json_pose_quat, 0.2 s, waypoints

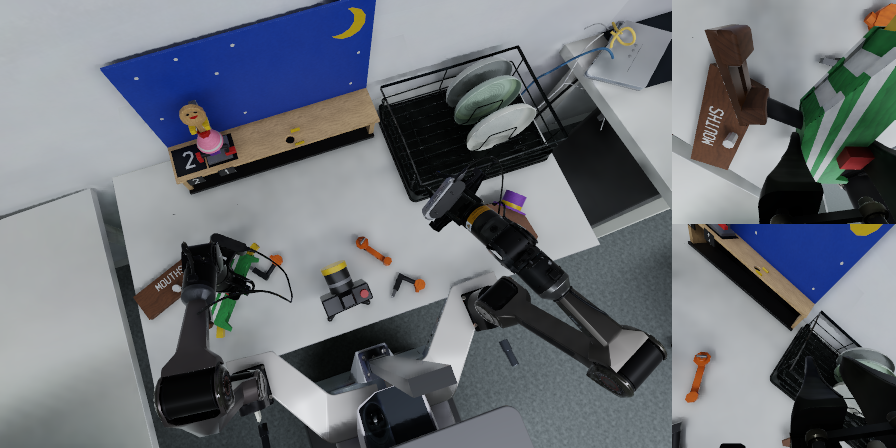R 266 -225 265, 82 15 -55, 46 -75 48, 29. L 231 280 92, -8 8 -99, -65 -76 -1, 58. Camera 23 72 1080, 26 -8 -96, -32 -95 0
{"right": {"position": [0.266, -0.225, 0.265], "rotation": [0.102, 0.812, 0.339, 0.463], "gripper": 0.029}, "left": {"position": [0.231, 0.280, 0.092], "rotation": [0.025, -0.938, 0.343, 0.050], "gripper": 0.058}}

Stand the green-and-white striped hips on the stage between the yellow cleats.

{"right": {"position": [0.281, -0.198, 0.274], "rotation": [0.132, 0.767, 0.436, 0.451], "gripper": 0.030}, "left": {"position": [0.255, 0.249, 0.104], "rotation": [-0.025, -0.968, 0.249, 0.012], "gripper": 0.017}}
